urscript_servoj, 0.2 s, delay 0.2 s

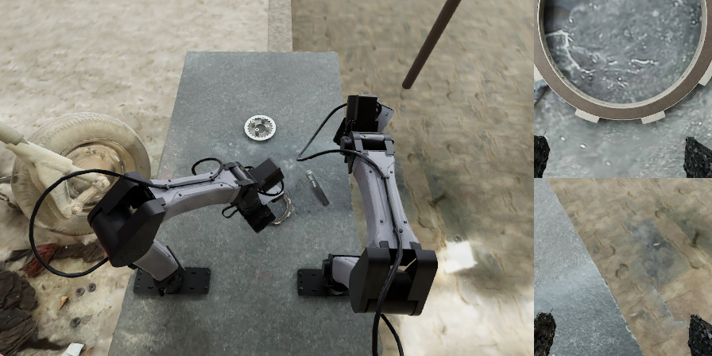R joints -1 71 61 -41 21 23, 331 -290 203, 58 -38 -72, -55 -84 0, 84. L joints -50 91 53 -46 0 -1, 182 2 34, 7 -9 -99, -76 -65 0, 83. Camera -129 -41 842, 47 1 -88, 1 -100 0
servoj([-0.0246, 1.2350, 1.0723, -0.7089, 0.3713, 0.4077]) # right
rq_move(27) # right
servoj([-0.8734, 1.5827, 0.9327, -0.7965, -0.0035, -0.0199]) # left
rq_move(30) # left

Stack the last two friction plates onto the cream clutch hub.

rq_move(26) # right
servoj([-0.8764, 1.6652, 0.9746, -0.7991, -0.0023, -0.0144]) # left
rq_move(28) # left
